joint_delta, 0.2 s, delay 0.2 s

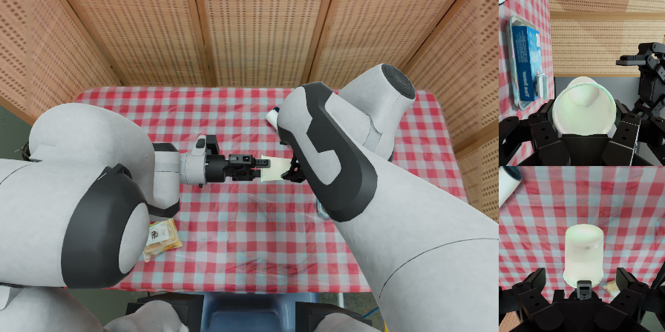R joints -30 -17 42 -143 46 125 25, 425 -74 246, -2 42 -91, -100 -5 0, 85. L joints -20 22 16 -142 -99 86 27, 418 -29 191, 5 -100 0, 0 0 100, 65. Camera 150 -10 878, 37 3 -93, 6 -100 -1

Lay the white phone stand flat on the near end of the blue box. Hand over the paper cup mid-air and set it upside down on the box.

R500528519488511535495500 L500500500500500500500501
